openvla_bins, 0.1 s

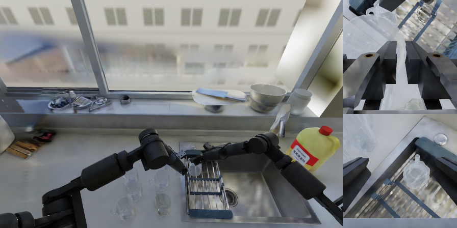R 132 218 834, -48 32 82, 76 -31 57, 75. L 51 250 743, 35 53 77, 60 50 -62, 10. Base. Camera 805, 0 -78 -63

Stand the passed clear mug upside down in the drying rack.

128 126 111 125 128 142 255 128 120 122 128 128 128 0 128 128 128
